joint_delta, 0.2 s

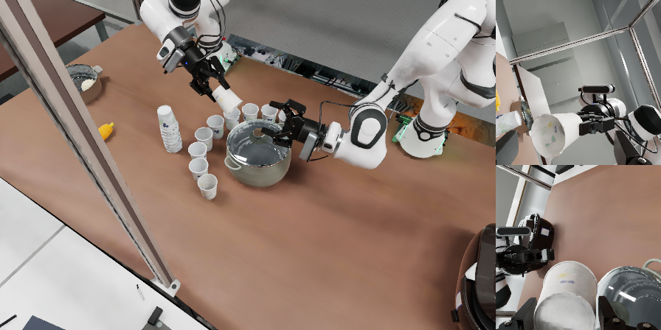R joints 74 -9 -42 -128 72 142 -35, 483 -100 374, 14 85 -51, 30 -53 -79, 61. L joints -13 8 -12 -132 -124 105 76, 502 76 379, 22 -96 16, -31 8 95, 89. Camera 1142 422 1090, -51 -33 -80, -53 85 -1

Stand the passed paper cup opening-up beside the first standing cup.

R543519453458812450244460 L492509493505466510526501
